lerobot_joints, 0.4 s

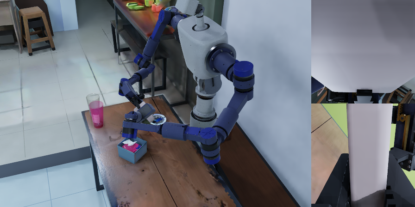R joints -60 76 47 -93 105 48 -134, 386 72 280, 0 100 -2, 58 2 82, 11. L joints -1 52 2 -83 43 -74 44, 393 175 291, -43 -68 -59, 81 0 -59, 82. Camera 804 1474 1305, -28 -78 -56, -94 34 0
{"right_j1.pos": -60.1, "right_j2.pos": 76.2, "right_j3.pos": 47.1, "right_j4.pos": -92.9, "right_j5.pos": 104.7, "right_j6.pos": 48.2, "right_j7.pos": -134.5, "right_grip.pos": 13, "left_j1.pos": -0.7, "left_j2.pos": 51.6, "left_j3.pos": 2.2, "left_j4.pos": -82.8, "left_j5.pos": 42.5, "left_j6.pos": -73.6, "left_j7.pos": 43.9, "left_grip.pos": 100}

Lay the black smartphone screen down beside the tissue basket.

{"right_j1.pos": -60.1, "right_j2.pos": 76.2, "right_j3.pos": 47.4, "right_j4.pos": -93.0, "right_j5.pos": 104.8, "right_j6.pos": 47.9, "right_j7.pos": -134.3, "right_grip.pos": 0, "left_j1.pos": -2.4, "left_j2.pos": 53.7, "left_j3.pos": 3.4, "left_j4.pos": -82.0, "left_j5.pos": 43.2, "left_j6.pos": -74.5, "left_j7.pos": 42.3, "left_grip.pos": 100}
